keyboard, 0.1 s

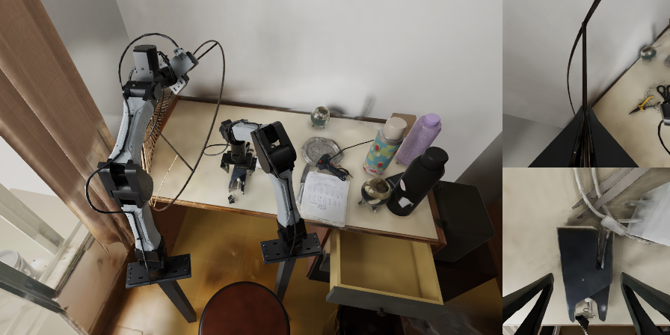R -46 946 744, 0 100 2, 99 0 -14, 93. L -210 533 848, 43 26 86, 62 61 -50, 6. Camera 969, 0 78 63, 100 0 0

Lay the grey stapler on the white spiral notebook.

R> w1 L> x6
